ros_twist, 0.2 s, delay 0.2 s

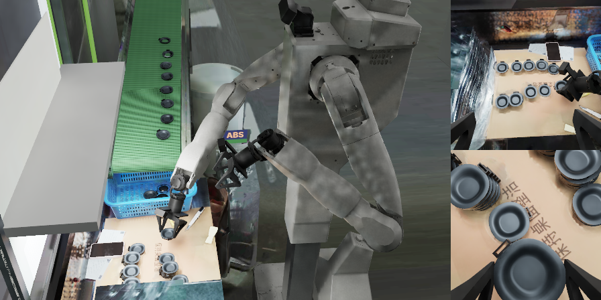R 577 88 88, 29 45 -84, 82 -58 -2, 63. L 383 241 474, 79 1 -61, 1 -100 -1, 89. Base. Head -6 61. Camera 434 1464 1418, -5 -82 -56, -100 6 0

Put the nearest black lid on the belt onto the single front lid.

right_twist: {linear: {x: 0.018, y: 0.014, z: -0.016}, angular: {x: 0.00, y: -0.01, z: -0.01}}
right_gripper: {position: 0.057}
left_twist: {linear: {x: 0.000, y: 0.000, z: 0.000}, angular: {x: 0.00, y: 0.00, z: 0.00}}
left_gripper: {position: 0.089}
cmd_vel: {linear: {x: 0.000, y: 0.000}, angular: {z: 0.00}}
head: {pan: 0.00, tilt: 0.00}
